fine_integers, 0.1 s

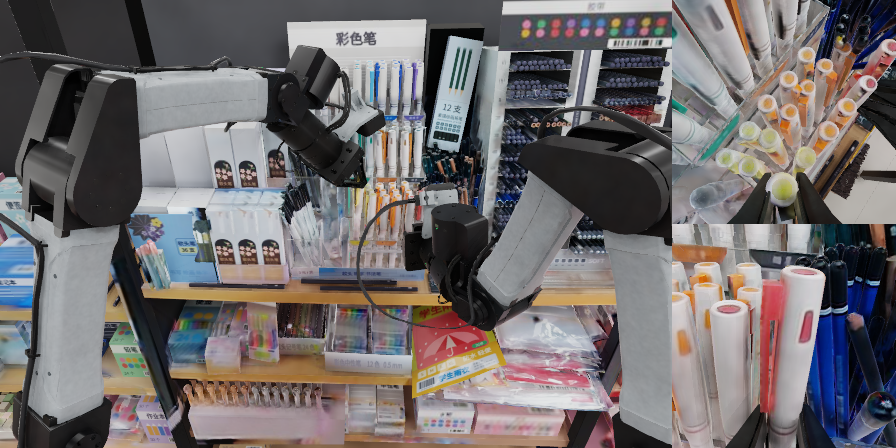R 419 -110 111, 97 15 -17, 16 -99 4, 16. L 433 1 194, 41 -52 -75, -78 -62 1, 12. Camera -251 -6 570, 83 5 -56, 5 -100 -3
41919,-10998,11093,-23358,-2255,-19797,1641,43331,68,19405,24126,-11576,9121,1199

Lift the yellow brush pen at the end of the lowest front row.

42218,-11111,18138,-22781,-1765,-20389,914,43019,157,23956,24165,-11693,9015,490
